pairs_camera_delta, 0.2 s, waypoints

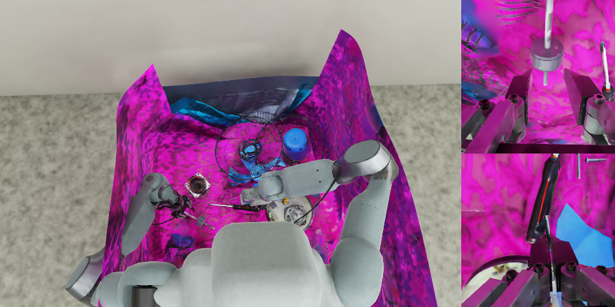R 99 204 1505, -13 32 94, -21 -94 28, 4. L -157 249 1483, 33 46 82, 47 -84 28, 29. Camera 1583, 0 -31 -95

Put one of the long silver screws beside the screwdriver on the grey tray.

R: position x=+25 y=+6 z=-7 rotation rx=-0.3 ry=+0.9 rz=+2.3 grip=-4 | L: rotation rx=-0.1 ry=+0.0 rz=-0.1 grip=+1
